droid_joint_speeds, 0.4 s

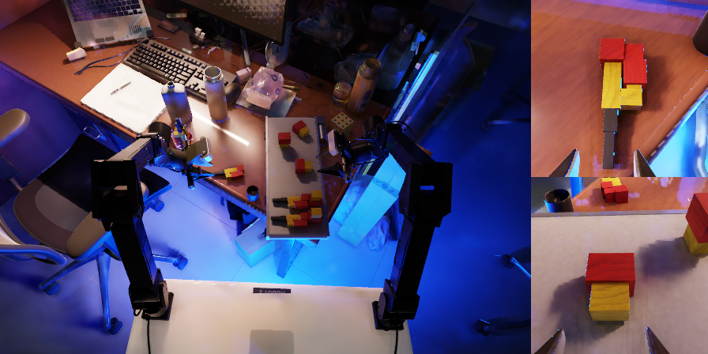R joints 3 123 95 -56 -59 -86, 414 -134 73, -2 87 -50, 100 2 0, 48. L joints 5 111 74 -41 48 77, 397 211 40, 19 -72 -67, -97 -25 -1, 34. Camera -137 27 897, 52 1 -86, 4 -100 1

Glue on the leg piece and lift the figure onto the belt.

[0.15, 0.01, -0.16, 0.42, 0.02, 0.29, 0.45, -0.13, 0.12, -0.05, 0.28, -0.02, -0.15, 0.62]
